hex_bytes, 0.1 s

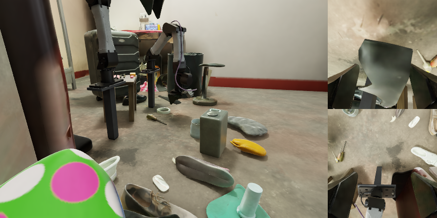R -36 -119 758, 45 88 -14, -31 1 -95, 87. L 80 376 1222, 6 99 12, -54 13 -83, 78. Camera 490, 0 34 94, 100 0 0

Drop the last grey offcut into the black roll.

8008008008008008000008077C878C80E7EB7FB911
